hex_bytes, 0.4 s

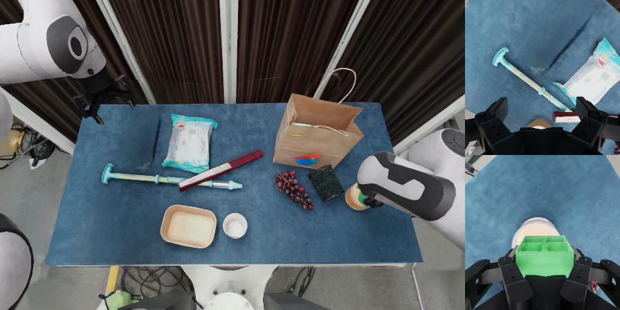R 419 757 213, -1 100 -1, -63 -1 -77, 59. L -328 614 403, 7 98 -19, 81 5 58, 85. Camera 872, 0 91 41, 100 1 0

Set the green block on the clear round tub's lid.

7FD7FE8027F97FF805A61800800800800800800001
